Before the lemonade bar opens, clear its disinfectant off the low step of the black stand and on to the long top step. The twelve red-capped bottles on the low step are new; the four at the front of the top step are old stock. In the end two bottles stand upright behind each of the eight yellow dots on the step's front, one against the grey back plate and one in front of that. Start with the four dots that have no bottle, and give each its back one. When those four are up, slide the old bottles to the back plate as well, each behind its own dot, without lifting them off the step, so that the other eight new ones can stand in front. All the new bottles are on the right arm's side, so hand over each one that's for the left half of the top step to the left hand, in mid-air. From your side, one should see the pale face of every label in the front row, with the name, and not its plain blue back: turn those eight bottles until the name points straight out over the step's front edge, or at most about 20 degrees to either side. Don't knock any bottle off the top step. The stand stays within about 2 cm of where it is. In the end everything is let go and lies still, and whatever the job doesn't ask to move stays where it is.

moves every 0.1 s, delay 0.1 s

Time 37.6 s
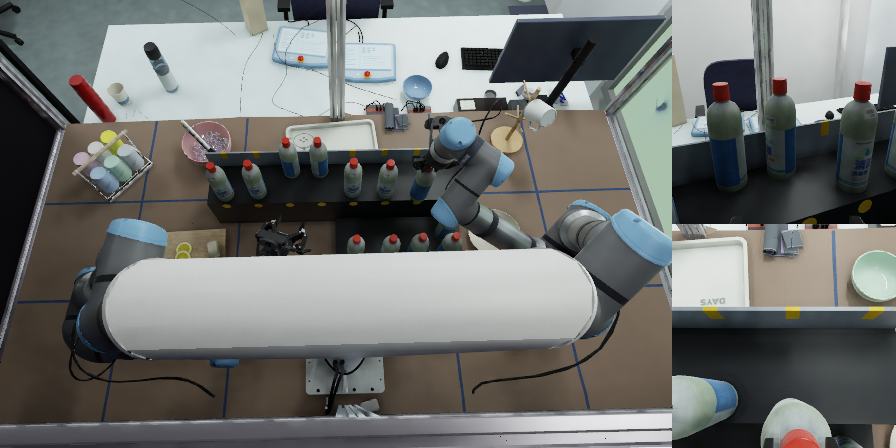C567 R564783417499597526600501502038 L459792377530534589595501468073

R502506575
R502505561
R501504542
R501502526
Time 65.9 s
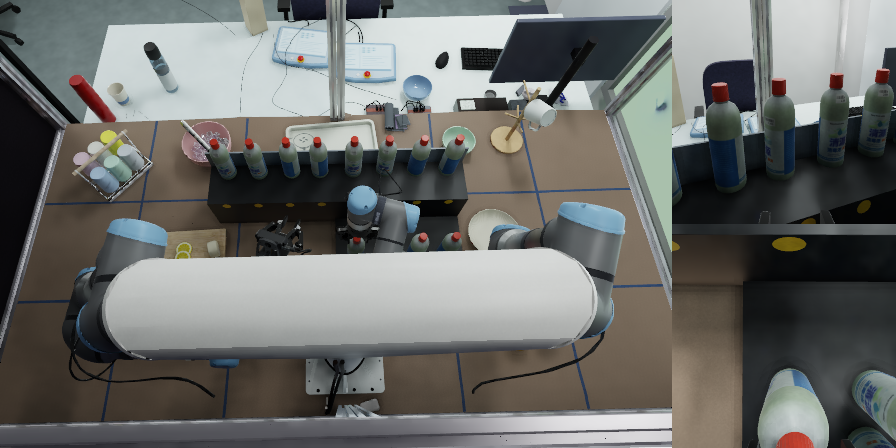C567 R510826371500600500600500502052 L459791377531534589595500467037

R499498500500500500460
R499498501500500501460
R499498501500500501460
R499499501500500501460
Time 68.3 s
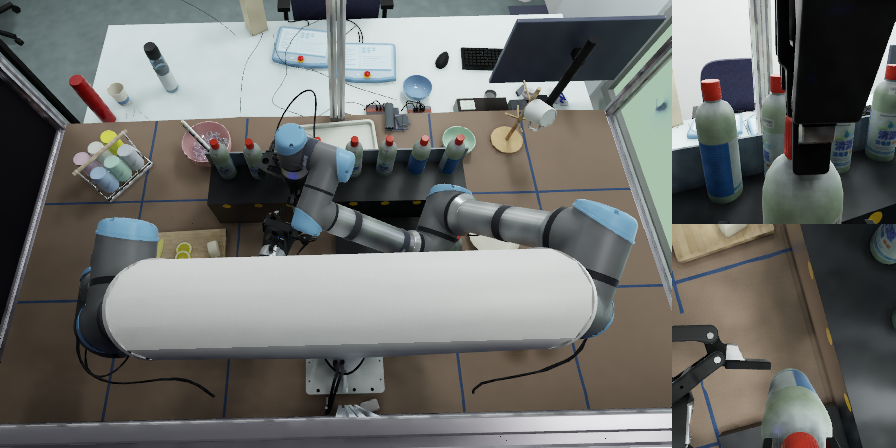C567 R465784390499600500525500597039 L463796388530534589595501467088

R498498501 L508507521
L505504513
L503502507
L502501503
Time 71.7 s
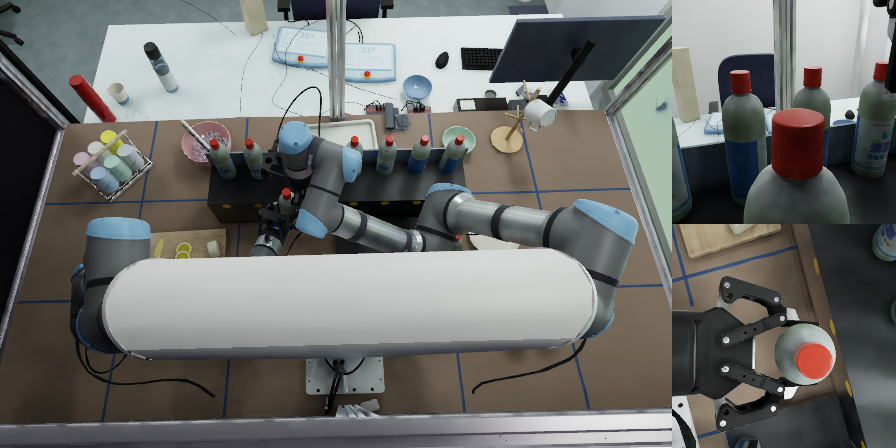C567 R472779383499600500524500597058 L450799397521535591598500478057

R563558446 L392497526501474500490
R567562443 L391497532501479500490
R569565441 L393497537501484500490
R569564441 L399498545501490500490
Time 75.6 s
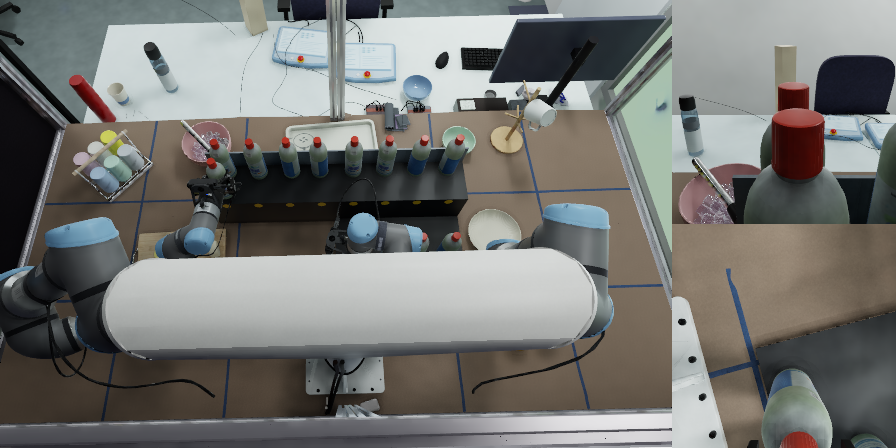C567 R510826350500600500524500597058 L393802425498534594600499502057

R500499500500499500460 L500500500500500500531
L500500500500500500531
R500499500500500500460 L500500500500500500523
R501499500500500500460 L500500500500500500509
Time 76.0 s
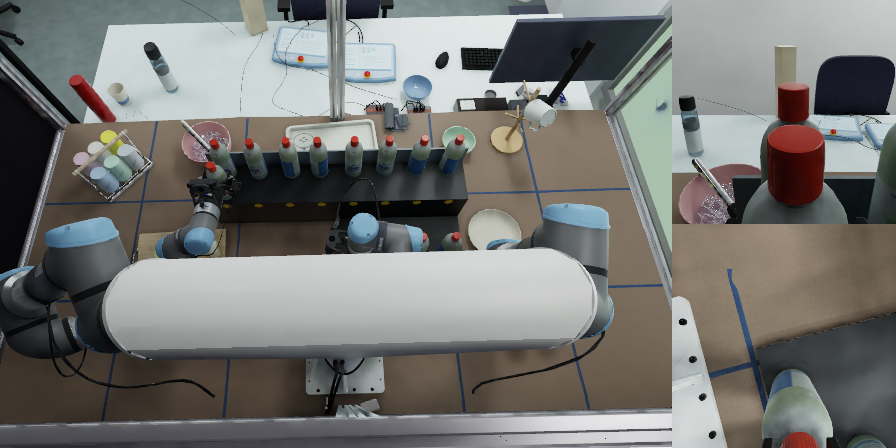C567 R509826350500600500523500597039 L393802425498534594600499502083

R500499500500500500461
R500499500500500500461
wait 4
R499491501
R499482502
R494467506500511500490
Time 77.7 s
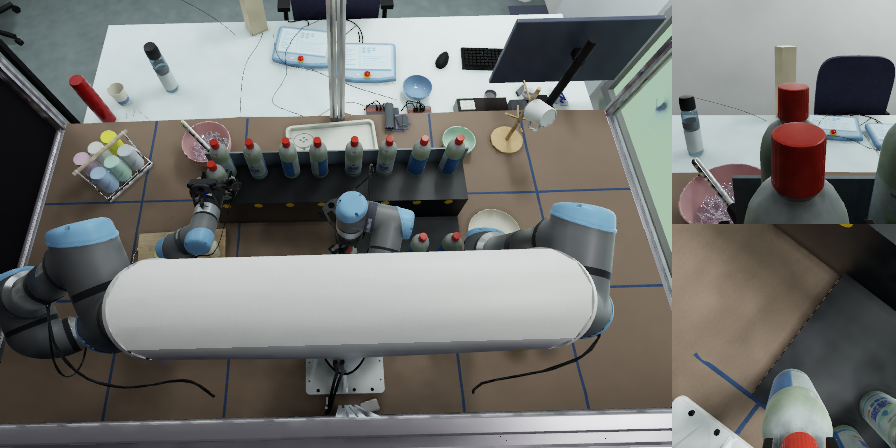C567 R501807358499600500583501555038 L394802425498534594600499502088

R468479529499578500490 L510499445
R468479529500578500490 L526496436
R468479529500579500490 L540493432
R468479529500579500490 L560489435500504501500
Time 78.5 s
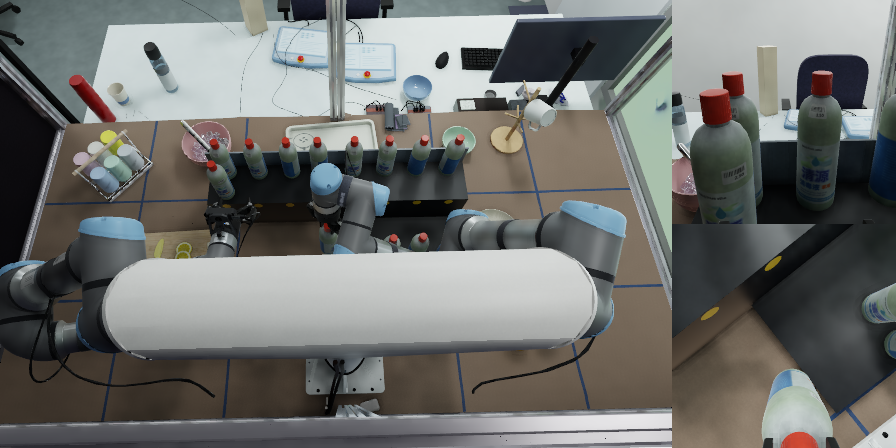C567 R485797371499600500575501433038 L414799399503534594600500497088

R468479530499578500490 L600483447500519500500
R467479530499579500490 L595483450500519500500
R466479530499579500490 L590484453500518500500
R463477532499568500490 L578488465500515500500
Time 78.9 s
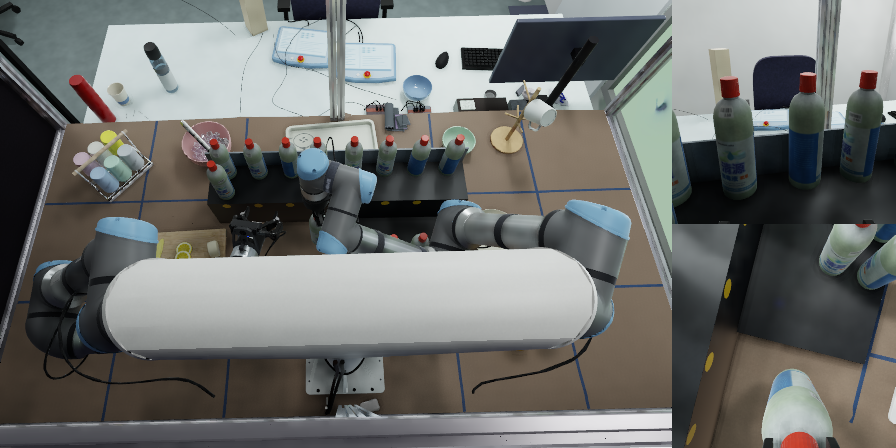C567 R477792378499600500518500402038 L438795387517534592598500482088

R461475535500558500490 L569492475500513500500
R464477532500540500490 L557501496500510500500
R468479529500525500490 L548507514500507500500
R478486520500513500490 L538513530500505500500
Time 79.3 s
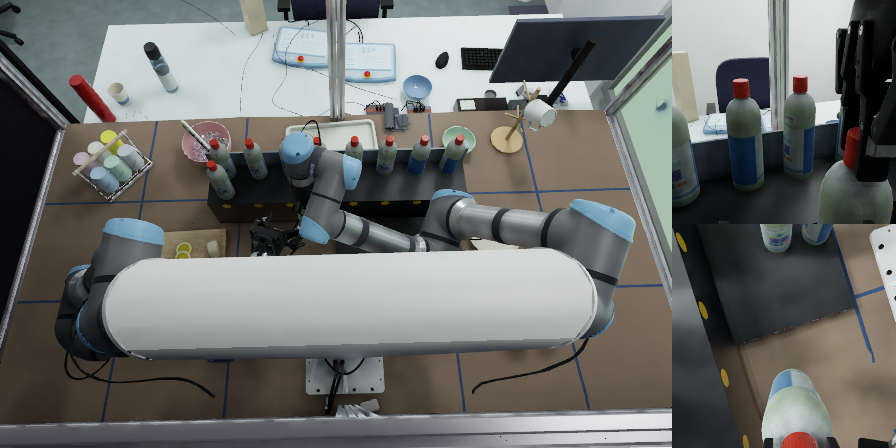C567 R468786386499600500469500405038 L455793381528534590596500471088

R486491513500507500490 L530516541
R492495507500503500490 L522515540
R496498504 L516514536
R498499502 L510510525
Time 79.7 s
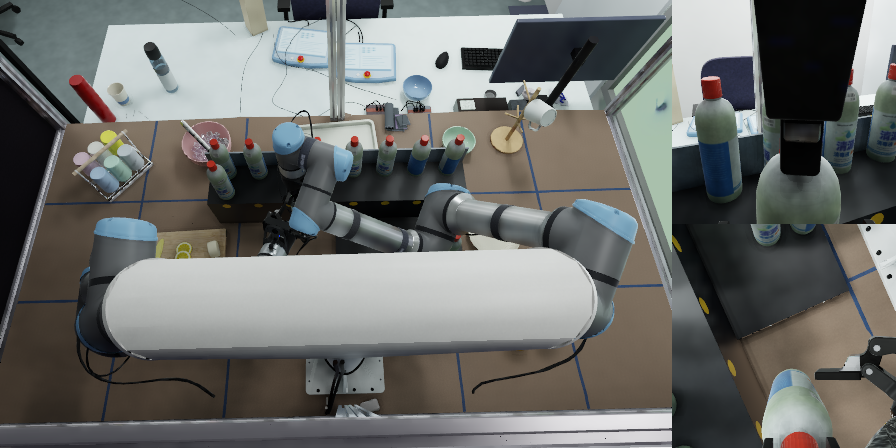C567 R464783389499600500461500408038 L464797390531534589595499468088

L506506516
L503504509
L501502505
L500501503
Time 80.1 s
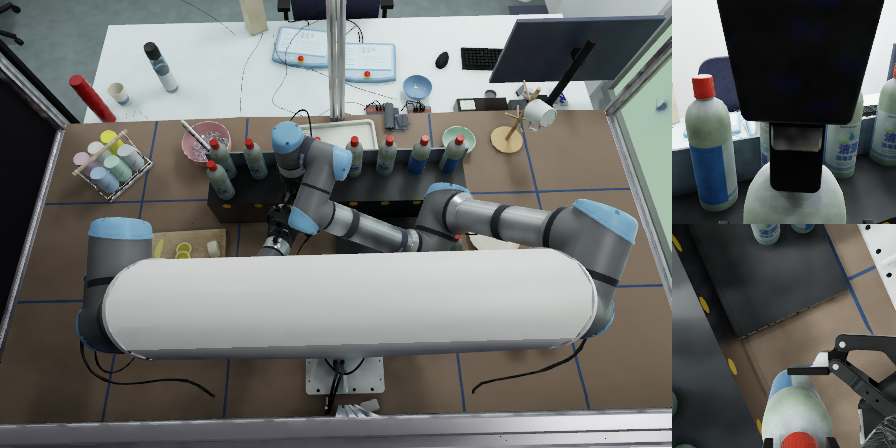C567 R464783390499600500460500408038 L465798394531534589595500468088

hold
hold
hold
hold
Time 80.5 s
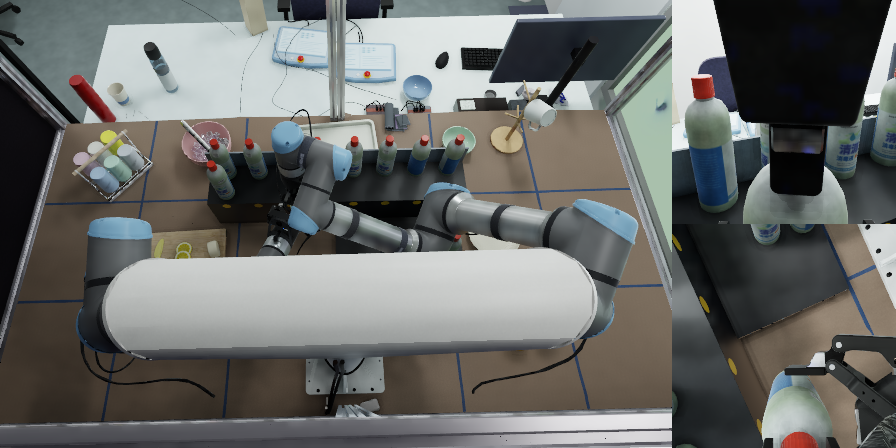C567 R463783390499600500460500408038 L465798394531534589595500467088

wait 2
L501500500500500500460
L501501500500500500460
L501501500500500500460
hold
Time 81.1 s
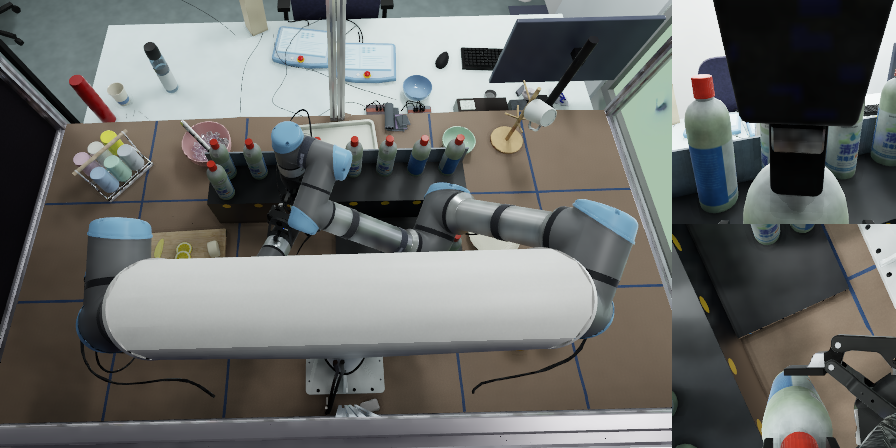C567 R463783390499600500460500408038 L465798394531534589595500467080

L500500500500500500460
L500500500500500500460
L500500500500500500460
L500500500500500500460
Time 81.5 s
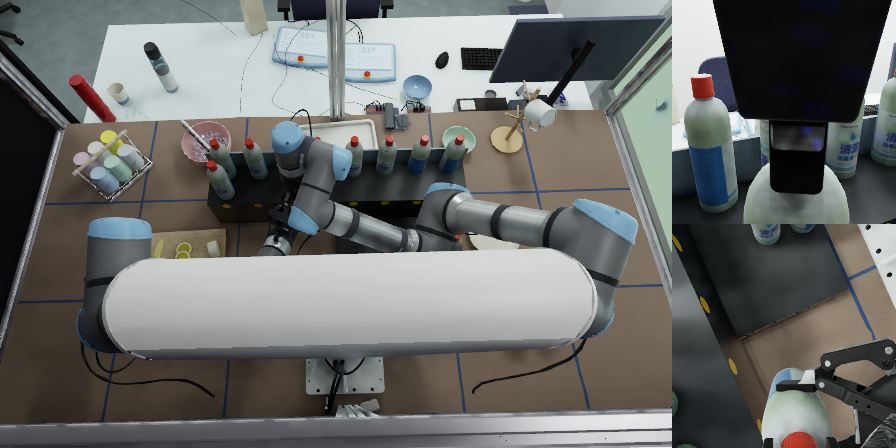C567 R464783390499600500460500408038 L465799395531534589595500468057

R500500500500500500519
R500499500500500500519
R500499500500500500519
R500498500500500500519
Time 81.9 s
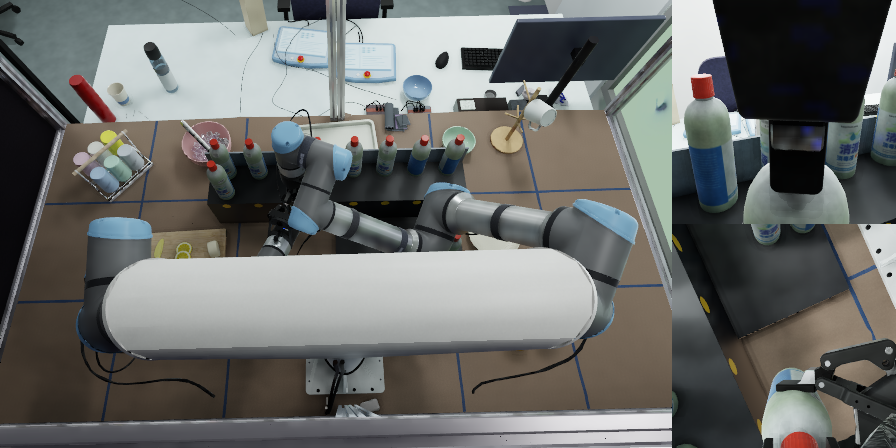C567 R464783390499600500460500408039 L465799395531534589595500468057

R501491500500500500518
R502483500
R509476498 L491499504500498500490
R515471497 L481499507500496500490
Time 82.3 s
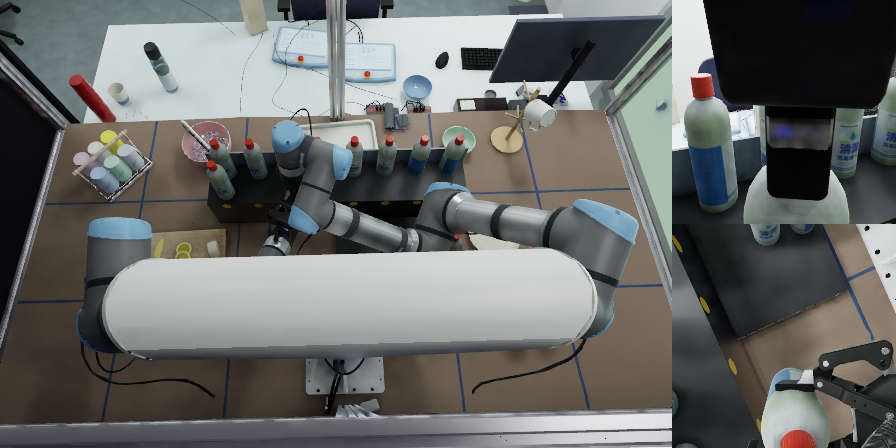C567 R464782390499600500461500408057 L465799395531534589595500467057

R526481493 L461499515500489500490
R536491491 L443498522501482500490
R551510487500498499500 L425499533501474500490
R564527484500497499500 L412499542501468500490
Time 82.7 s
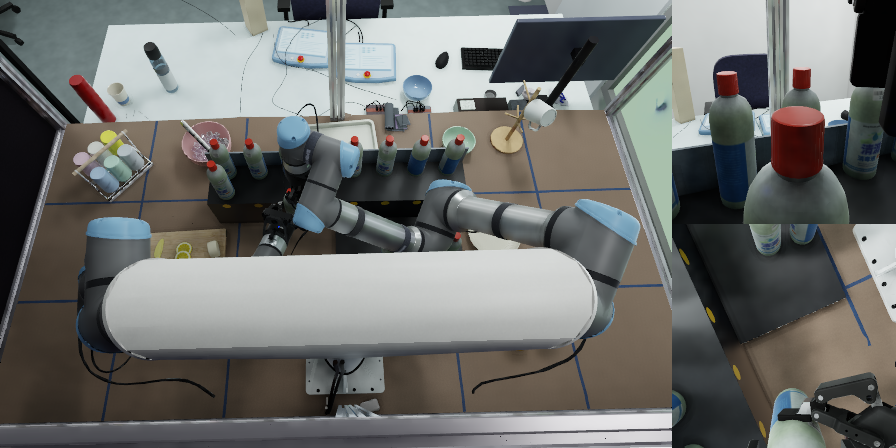C567 R469776388499600500461500408057 L457799397524535591597500475057

R576540481500495499500 L410499552501473499490
R583548479500494499500 L412500559501479499490
R588553477500494499500 L425500562501487499490
R590555475500493499500 L438502562500493500490
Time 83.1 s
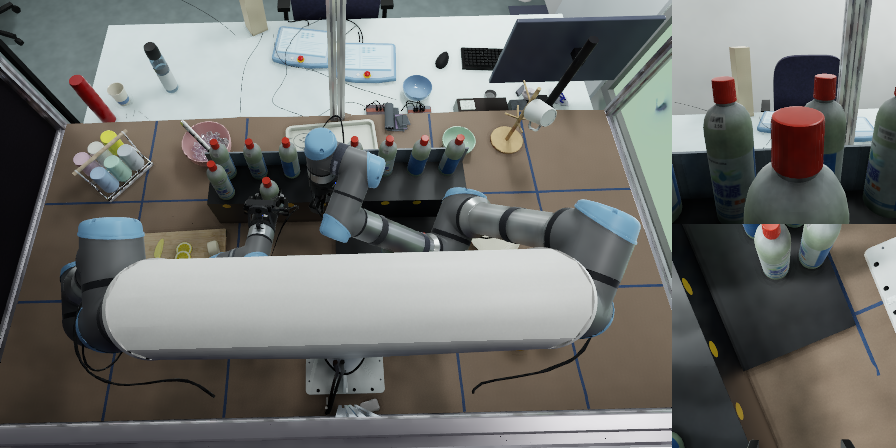C567 R486784384499600500464500407057 L437799408503534594600500497057

R591556475500493500500 L454503555500496500490
R592556475500493500500 L467502547
R590555475500493500500 L479501533
R589554476500493500500 L487500521
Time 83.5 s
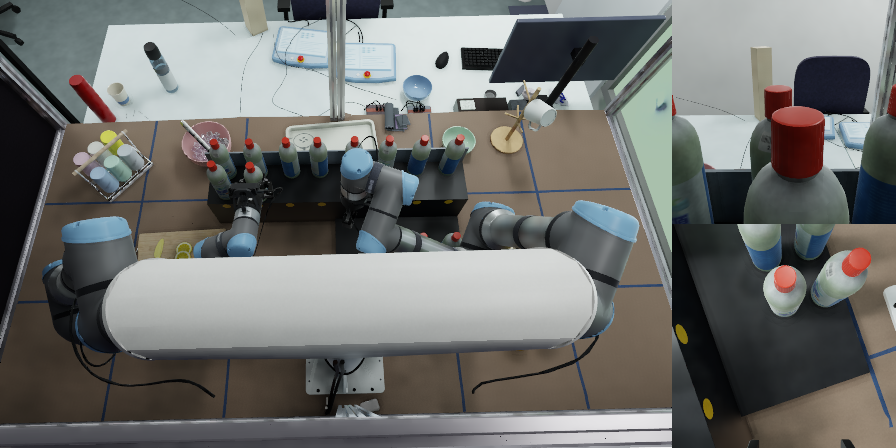C567 R510800378499600500470500405057 L423800423498534594600500502057

R581549478500494499500 L493500512
R573544480500494499500 L497499506
R560536483500496499500 L498499503
R549530486 L499499502
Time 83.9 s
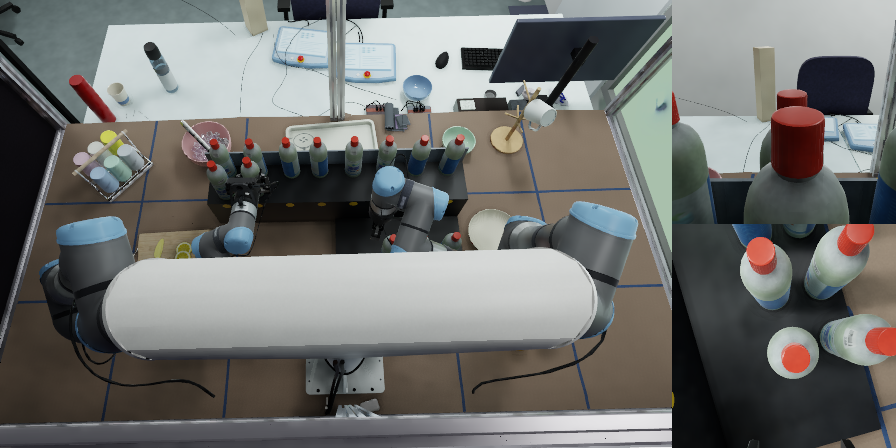C567 R527810374499600500475500403057 L422800425498534594600500502057

R534520491
R521513494
R512507497
R506504499
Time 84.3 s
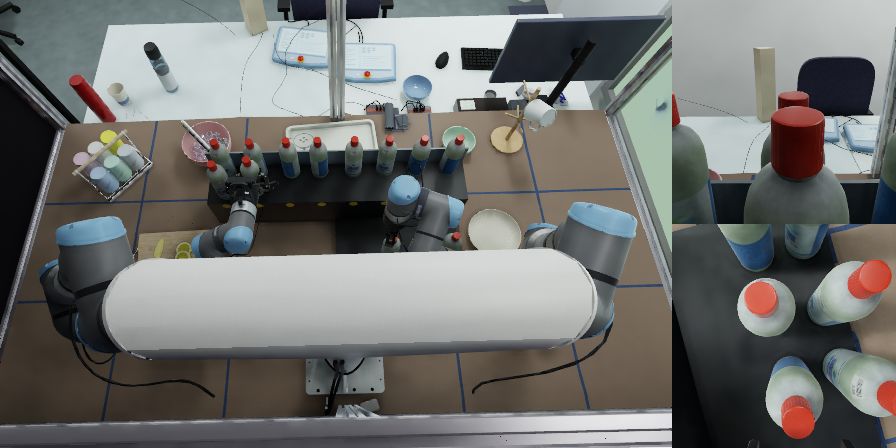C567 R537816372500600500476500403057 L422800426498534594600500502057

R503502499
R502501500
hold
hold
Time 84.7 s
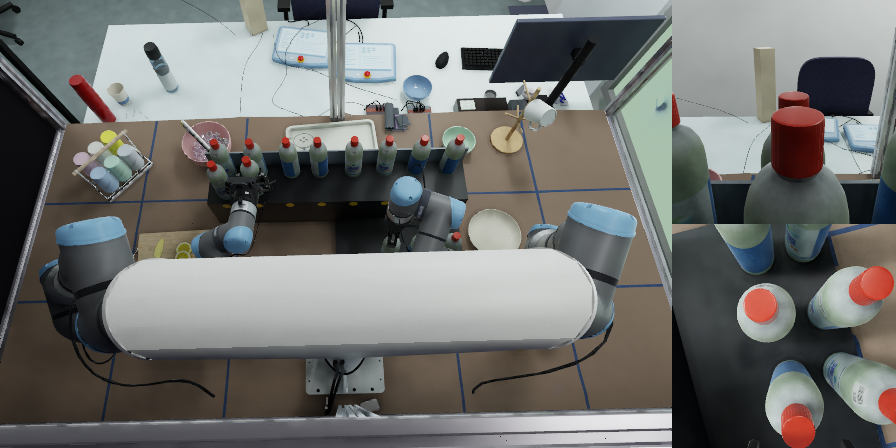C567 R538816372500600500476500403057 L422800426498534594600500502057

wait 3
R502506499 L500504499
R505513498 L500507499
R505521498 L500508499
R506528498 L500509500
R504528499 L500507500
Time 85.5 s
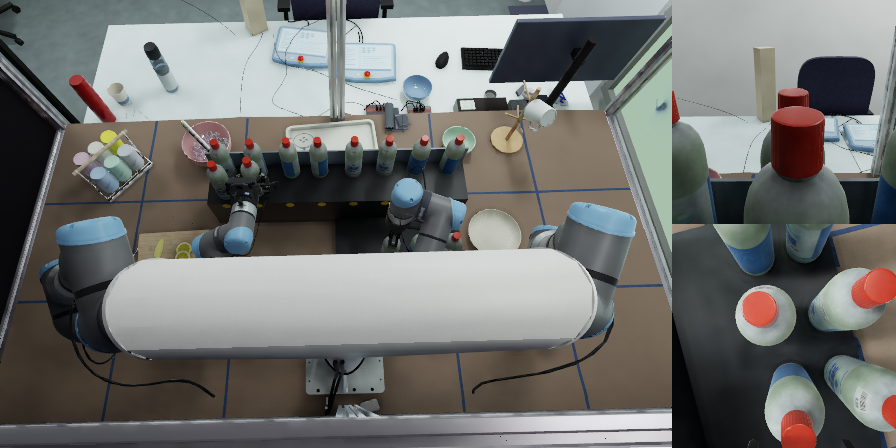C567 R539819371500600500477500403057 L422801426498534594600500502057

R503526499 L500505500
R502519500 L500503500
R501512500
R500507500
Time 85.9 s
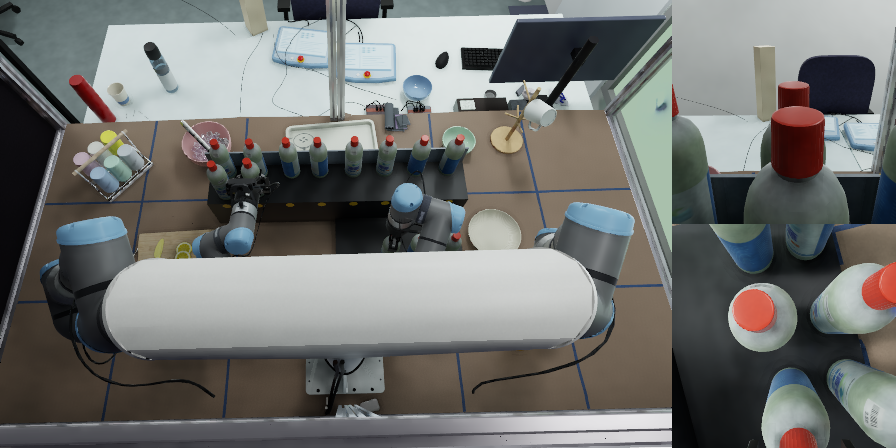C567 R539824371500600500477500403057 L422802426498534594600500502057

R500504500
R500502500
hold
hold
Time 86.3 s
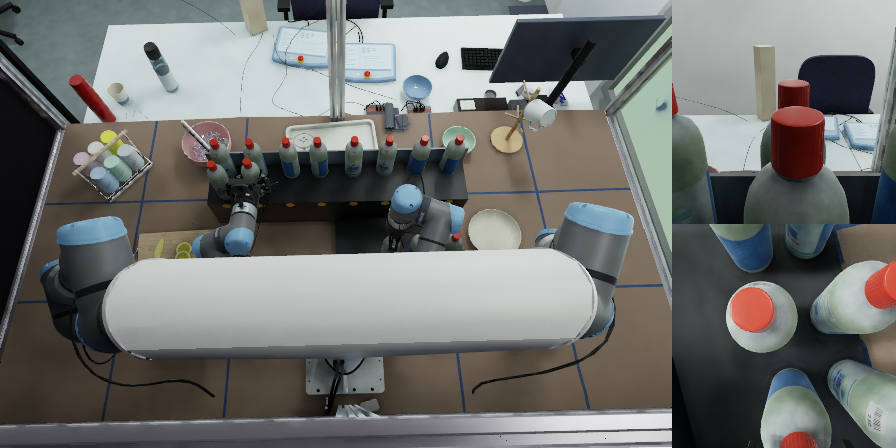C567 R539826371500600500476500403057 L422803426498534594600500502057

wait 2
R500500500500500500460 L500500500500500500531
R500499500500500500460 L500500500500500500531
R500499500500500500460 L500500500500500500531
L500500500500500500531
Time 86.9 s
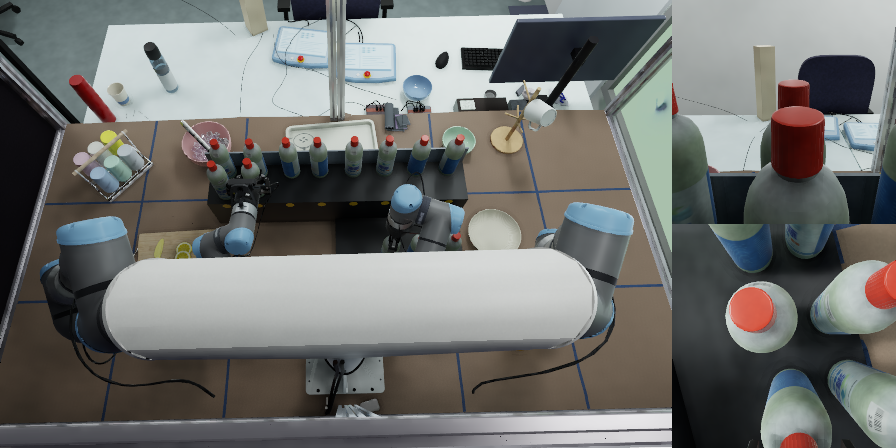C567 R539826371500600500476500403052 L422803426498534594600500502061

R500499500500500500460 L500500500500500500523
R500499500500500500460 L500500500500500500509
R500499500500500500460
R500499500500500500461
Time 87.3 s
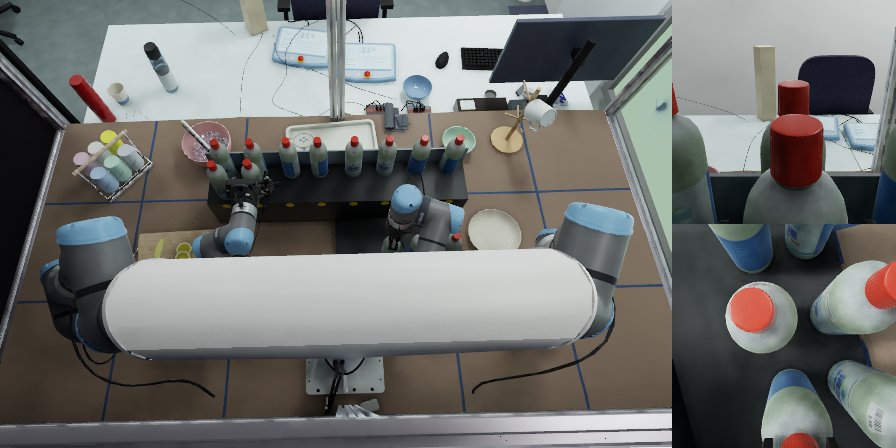C567 R539826371500600500476500403039 L422803426498534594600500502087

hold
R499489501
R497479501
R489464504501496501490 L500500491
R481452506501493501490 L500500482
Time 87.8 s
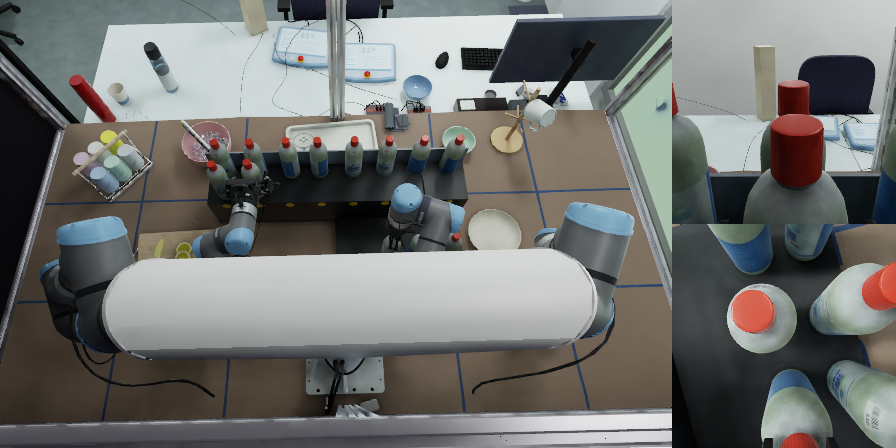C567 R539824371500600500476500403039 L422803426498534594600500502087

R462449511501481501490 L503499464
R446449515500470500490 L506498448
R428451519500458500490 L519495434500502500500
R415455523500449500490 L530491424500503500500
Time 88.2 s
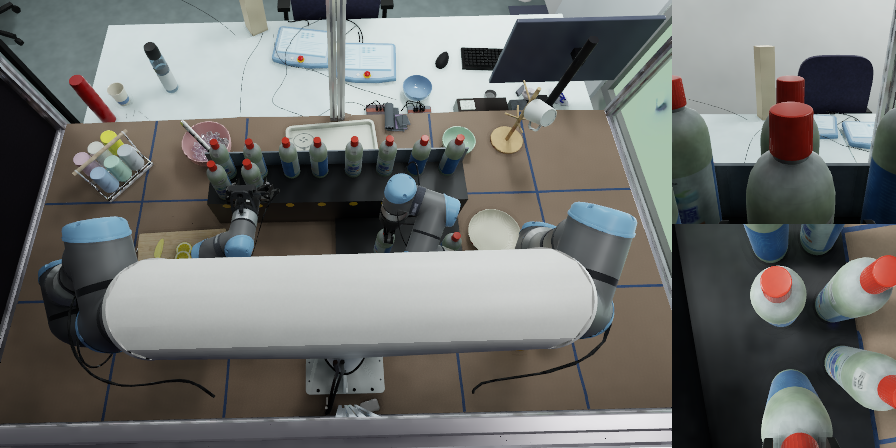C567 R531812373500600500490500401039 L423802418498534594600500502087

R406456526500444500490 L546486422500509500500
R401457527500440500490 L558482423500514500500
R398457528500439500490 L564479427500518500500
R397457528501438500490 L568478430500520501500
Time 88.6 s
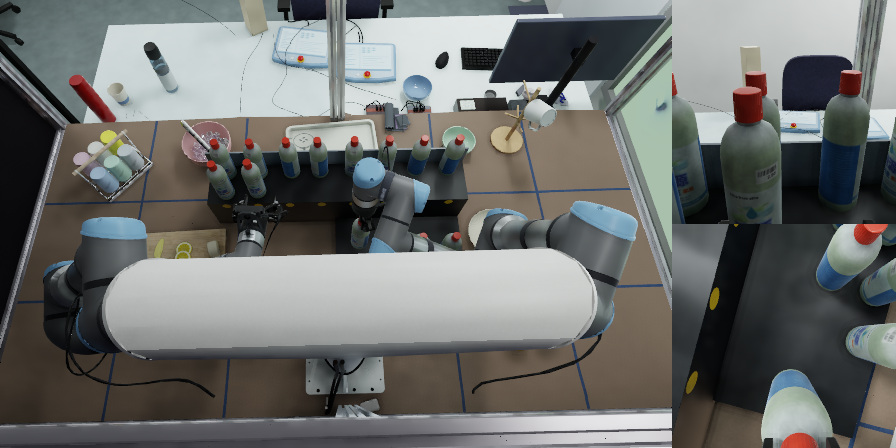C567 R507801379500600500540500408039 L435799398506534594600500494087

R399458528501440500490 L564480438500519500500
R400458527501442500490 L559481445500518500500
R410462525501454500490 L551487461500515500500
R418466523500465500490 L545492474500513500500
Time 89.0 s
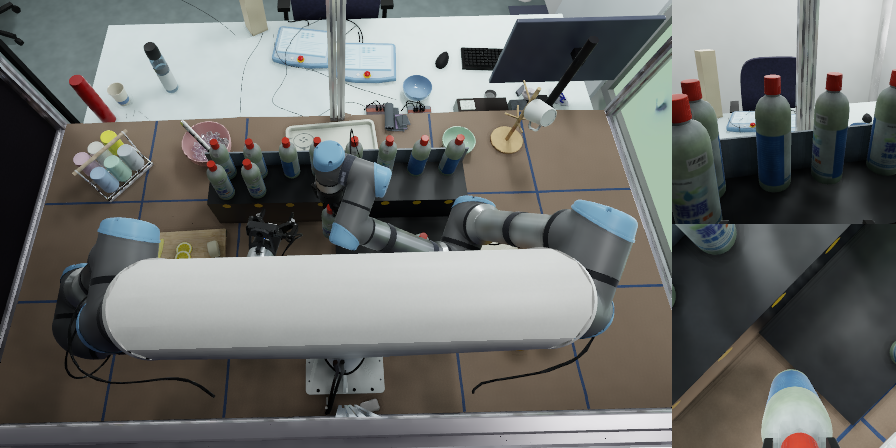C567 R485792384500600500575500434039 L449795385519534592598500480087

R433472519500478500490 L539500496500510500500
R446478515500488500490 L534508514500509500500
R463485510500494500490 L529513529500507500500
R477490507 L524515539500504500500
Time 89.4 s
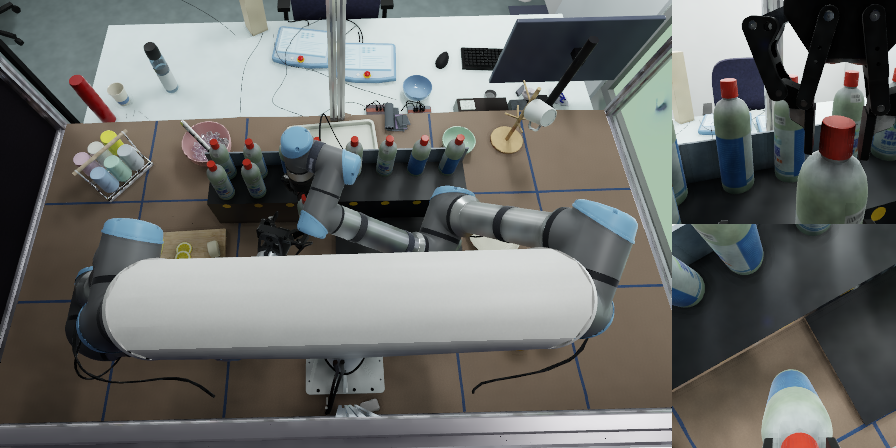C567 R467785389500600500589500454039 L460794384529534590595499470087

R487494504 L518515538
R493497503 L514513534
R497498502 L509509524
R498499501 L505506515
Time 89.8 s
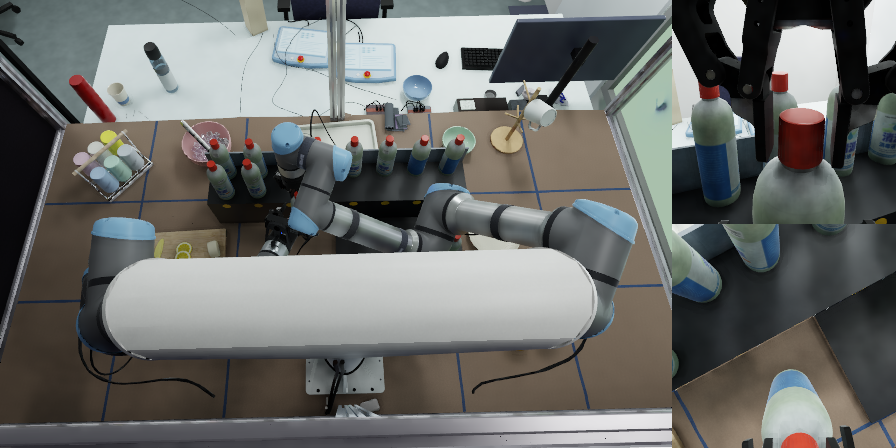C567 R464783390500600500589500454039 L464798392530534589595499468087

L503504509
L501502505
L501502503
L500501501
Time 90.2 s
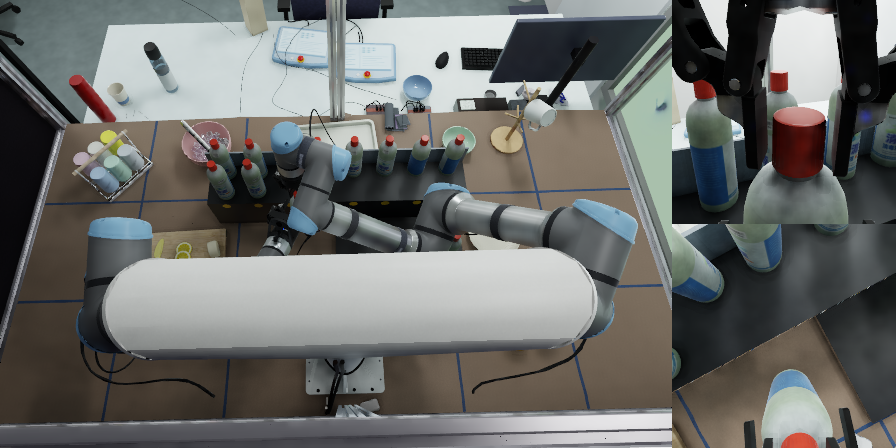C567 R463783390500600500589500454039 L465798394530534589595499468087

hold
hold
hold
L500500501500500500460
L500501501500500500460
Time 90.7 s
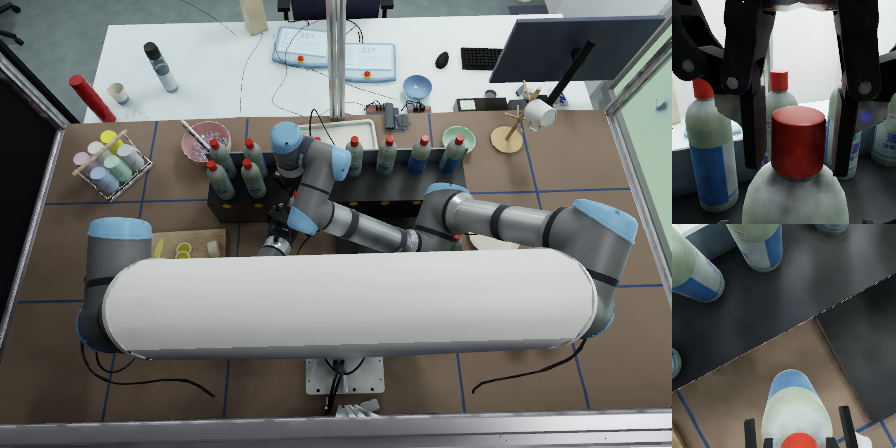C567 R463783390500600500589500454039 L465798394530534589595499468087

L500501501500500500460
hold
L500500500500500500460
L500500500500500500460
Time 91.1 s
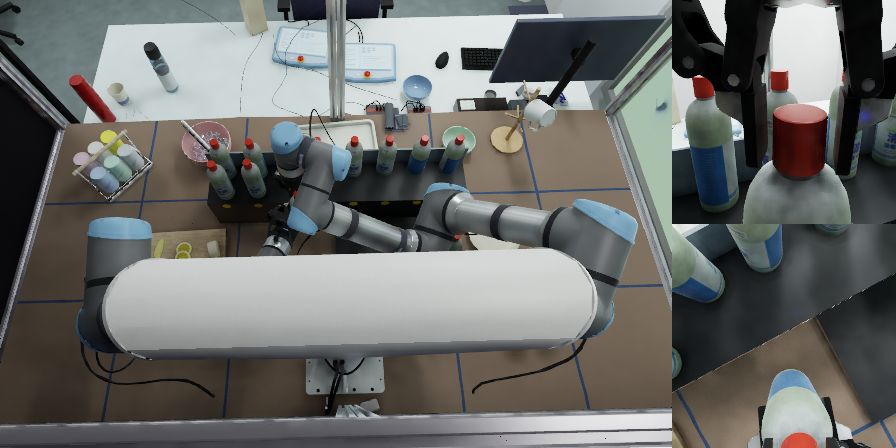C567 R463783390500600500589500454039 L465799395530534589595500468058

L500500500500500500460
L500500500500500500460
R500500500500500500519
R500500500500500500519
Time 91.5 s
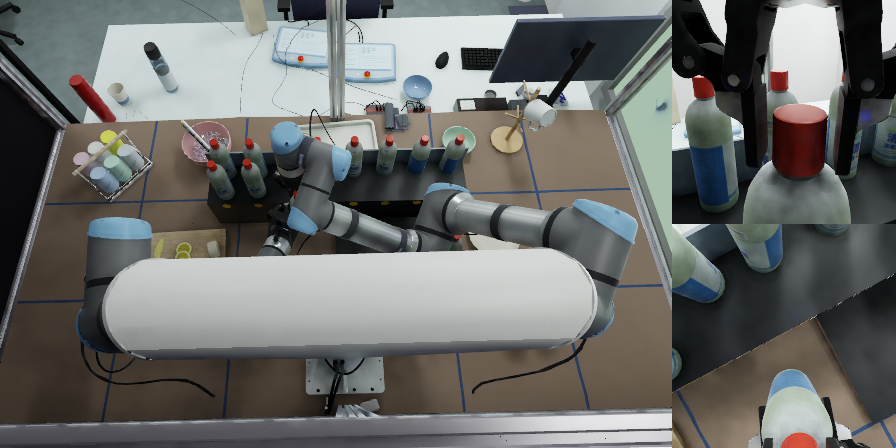C567 R463783390500600500589500454038 L465799395530534589595500468058

R500499500500500500519
R500498500500500500519
R502490500500500500518
R503481500
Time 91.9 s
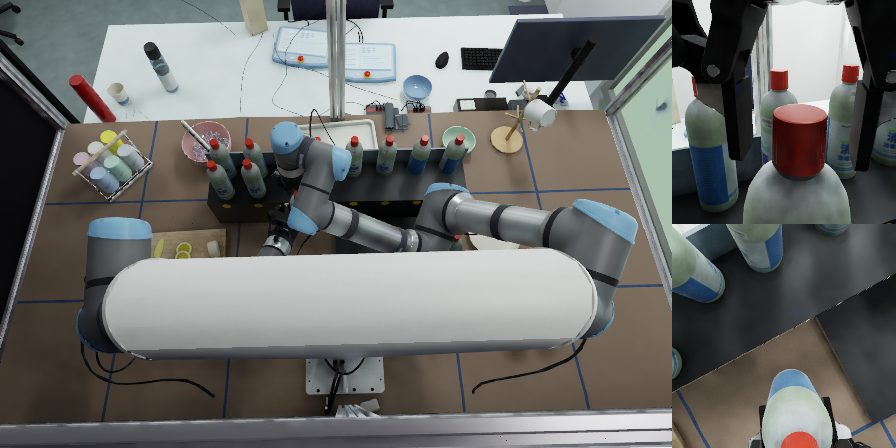C567 R464783390500600500589500454056 L465799395530534589595500468058

R512471500
R520463500
R537469500 L494499507500497500490
R552476500 L489499514500494500490
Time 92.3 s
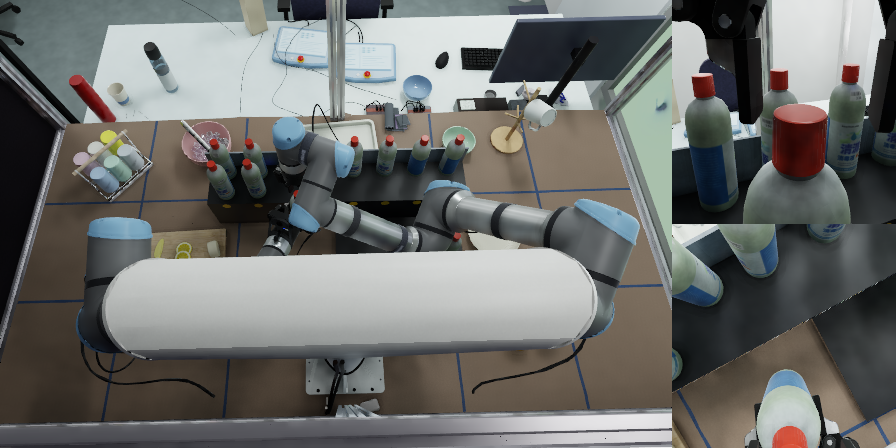C567 R466777390500600500589500454057 L465799395530534589595500468058

R573489500 L478499529500484500490
R590501500 L470500543500475500490
R602509499 L466500557501471500490
R609514497 L464501568501469500490
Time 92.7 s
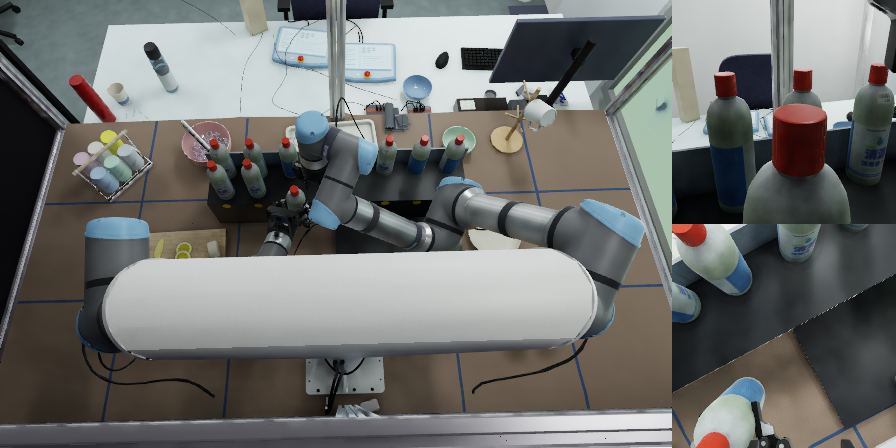C567 R485774390499600500589501454057 L460800402517535592598500482058

R608523488500501500500 L469501570501477500490
R605530480 L475503568501484500490
R594540465 L482503557500491500490
R584549453 L488503548500496500490
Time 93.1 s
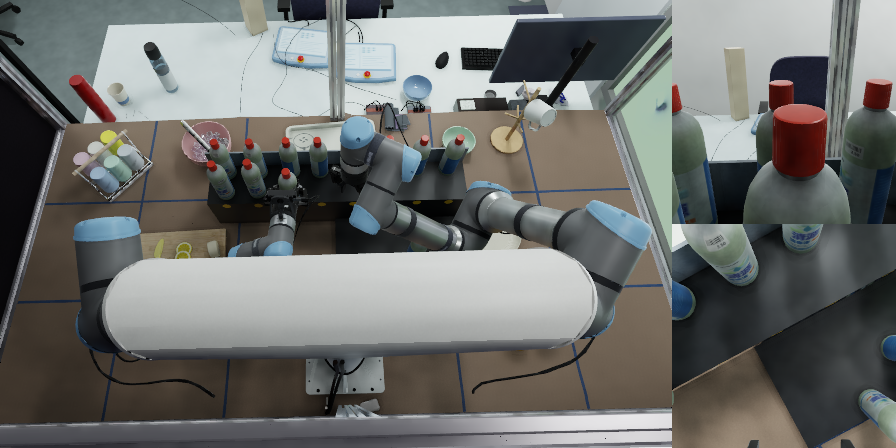C567 R507779389499600500589501454057 L453800416501534594600500499058

R568558440500501500500 L493502533
R554565429 L497501520
R543568424500502500500 L499500511
R535569420 L500500505
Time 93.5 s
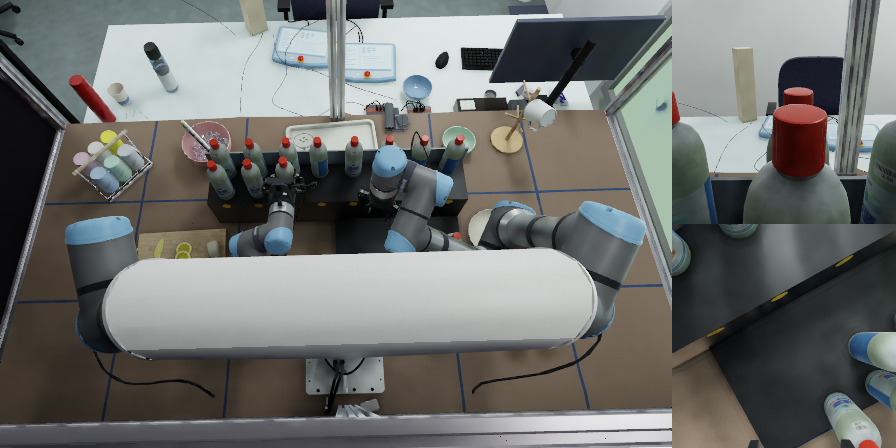C567 R525792376499600500588501453057 L450800425498534594600500502058

R529564425 L500500503
R524559431
R519549443
R515540453
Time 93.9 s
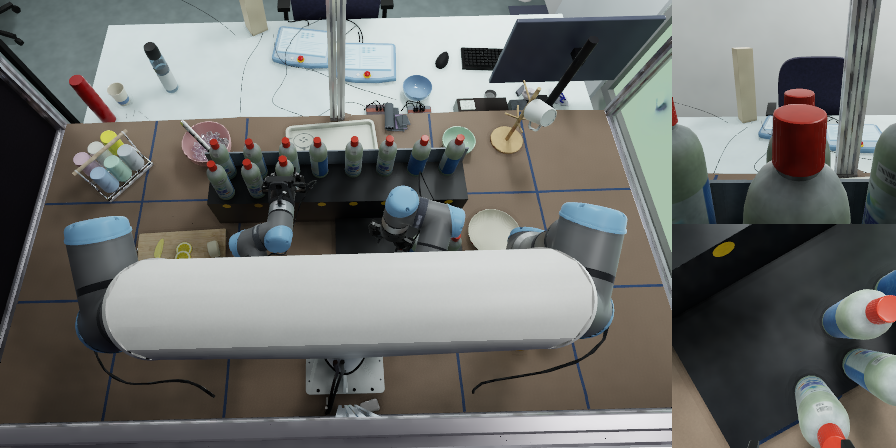C567 R533808358499600500588501452057 L450801426498534594600500502058

R510527468
R506517480
R503509489
R501504494
